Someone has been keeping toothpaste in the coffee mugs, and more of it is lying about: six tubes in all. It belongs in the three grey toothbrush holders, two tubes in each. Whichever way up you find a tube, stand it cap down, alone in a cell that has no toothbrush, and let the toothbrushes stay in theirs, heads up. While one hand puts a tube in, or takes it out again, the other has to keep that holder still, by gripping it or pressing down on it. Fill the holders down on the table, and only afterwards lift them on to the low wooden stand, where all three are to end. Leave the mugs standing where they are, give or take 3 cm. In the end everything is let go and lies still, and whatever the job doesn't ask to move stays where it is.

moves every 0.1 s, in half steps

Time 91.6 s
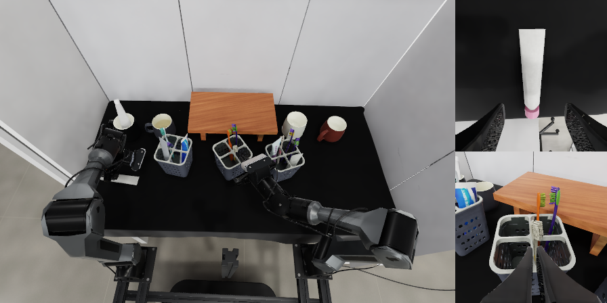C560 R516677348458533585589497545003 L405698344465594503492500400064

L503532502498506503500
L503530502
L503530502
L503530502
L503528502
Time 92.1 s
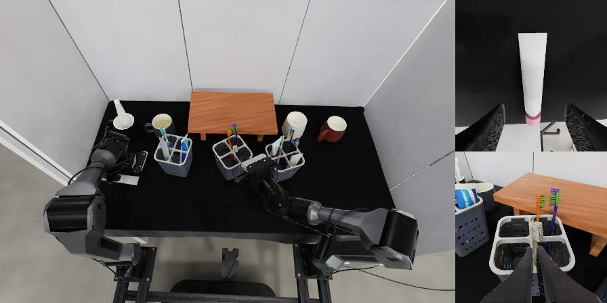C560 R516677348458533585589497545003 L405701344464593503491500400064

L502522501
L502516501
L503514500
L503512500
L503512500
L503512500
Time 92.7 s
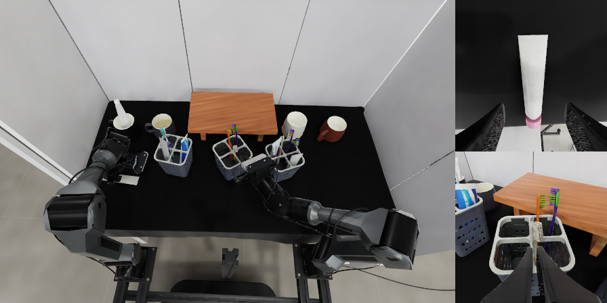C560 R516677348458533585589497545003 L405703345464593503491499400064

L502510501
L502506501
hold
hold
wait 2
R492516511 L503524500
